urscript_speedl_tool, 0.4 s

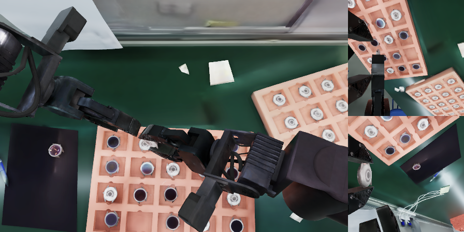R -44 527 76, -75 61 26, -44 -75 49, 41. L -88 469 94, 58 79 -20, 74 -62 -26, 60. Camera 785, 2 97 24, 100 -2 0

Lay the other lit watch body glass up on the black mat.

speedl(in_tool([-0.002, -0.002, -0.001, 0.01, -0.02, -2.09]), a=5) # right
rq_move(180) # right
speedl(in_tool([0.000, 0.001, 0.001, 0.00, 0.00, 0.00]), a=5) # left
rq_move(107) # left
